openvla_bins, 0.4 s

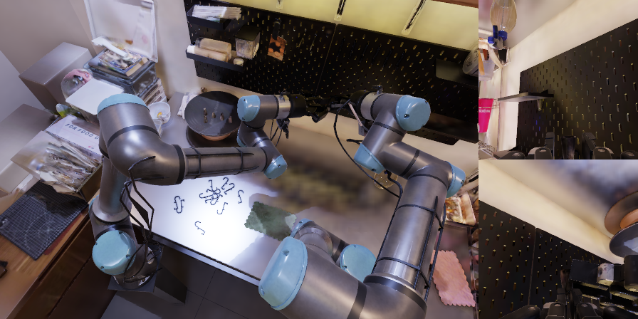R 320 -203 879, -25 -32 91, -95 25 -17, 8. L 305 -188 901, 93 -12 35, -30 -79 53, 31. Camera 1038, 0 -56 -83

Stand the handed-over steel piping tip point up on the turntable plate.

128 128 128 128 128 128 0 131 128 129 128 128 128 88
